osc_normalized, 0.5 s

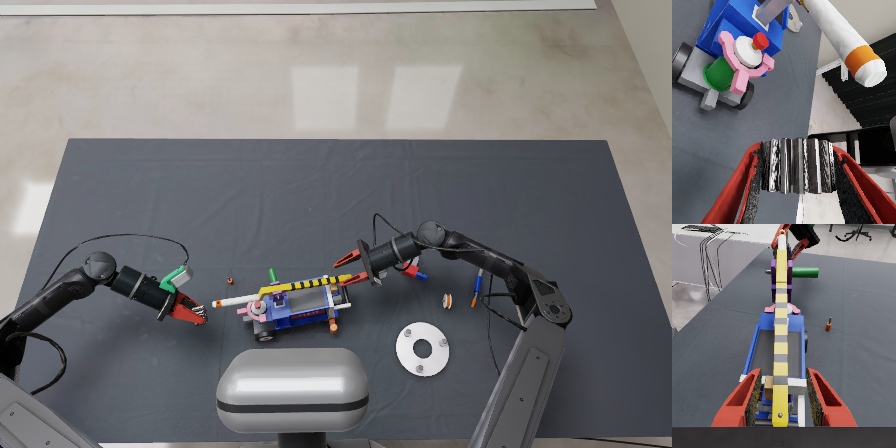R 436 -69 205, -22 87 -45, 97 25 2, 41. L 348 253 187, -31 -82 -48, -66 -18 73, 42. Camera 65 -30 1208, 45 -3 -89, -3 -100 2

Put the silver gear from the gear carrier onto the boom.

[-0.011, 0.061, -0.031, 0.000, 0.000, 0.000, 0.19, 0.000, 0.000, 0.000, 0.000, 0.000, 0.000, 1.00]
